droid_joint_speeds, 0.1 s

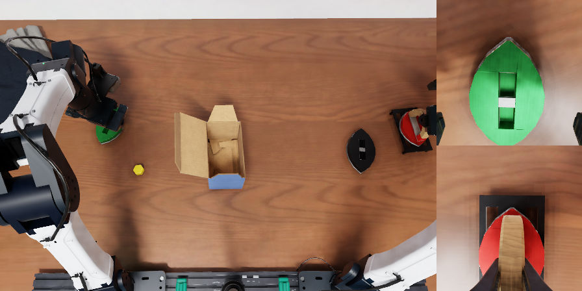R joints -37 116 87 -43 -16 -40, 387 -488 82, 40 4 -91, 9 -100 0, 16. L joints 10 119 88 -53 4 31, 407 322 54, 12 -4 -99, -33 -94 0, 92. Camera 61 32 795, 34 0 -94, 0 -100 0

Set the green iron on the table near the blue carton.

[0.00, 0.00, 0.00, 0.00, 0.00, 0.00, 1.00, 0.01, 0.08, -0.02, 0.13, 0.02, 0.05, 0.03]
